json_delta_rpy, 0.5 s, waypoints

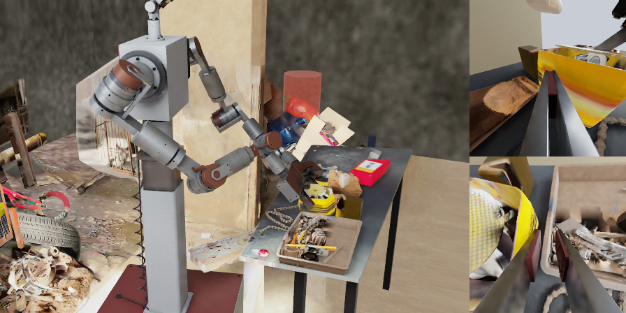R 582 -13 72, 65 2 -76, -9 -99 -10, 16. L 609 145 77, 55 -81 -21, -82 -57 0, 0. Base. Camera 570 -1792 908, -14 93 -34, 99 15 0

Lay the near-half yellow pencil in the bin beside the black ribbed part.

{"right": {"position": {"x": -9.8, "y": -35.9, "z": 4.4}, "rotation": {"roll": -5.2, "pitch": 6.4, "yaw": 15.4}, "grip": 0.20}, "left": {"position": {"x": -14.5, "y": 16.7, "z": 6.7}, "rotation": {"roll": -0.3, "pitch": 0.1, "yaw": 3.9}}}
